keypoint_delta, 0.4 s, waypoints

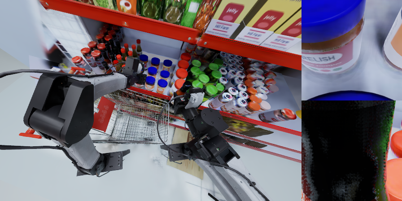R 160 352 217, -19 17 97, 98 0 19, 47. L -53 478 425, 20 69 69, 96 1 -28, 77. Camera 555, 5 89 45, 100 -6 0

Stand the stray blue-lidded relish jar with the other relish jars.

R493501503509493495420493486 L495489485493507496501507492
